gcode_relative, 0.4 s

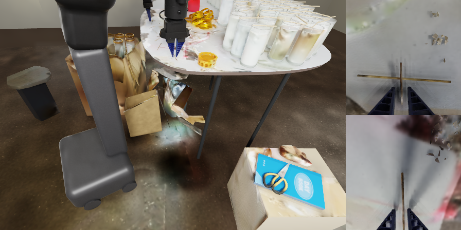R 279 -176 12, 3 8 -100, 97 -23 1, 16. L 379 319 13, 16 -7 -98, -42 -91 0, 16. Camera -124 -853 387, 38 62 -69, 87 -48 5

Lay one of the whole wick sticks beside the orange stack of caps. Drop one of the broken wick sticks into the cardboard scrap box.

T1 G91 G1 X-0.9 Y-0.5 Z1.3 A0.0 B0.0 C0.0 S14.9
T2 G91 G1 X0.0 Y-1.0 Z-1.2 A0.0 B0.0 C0.0 S15.2
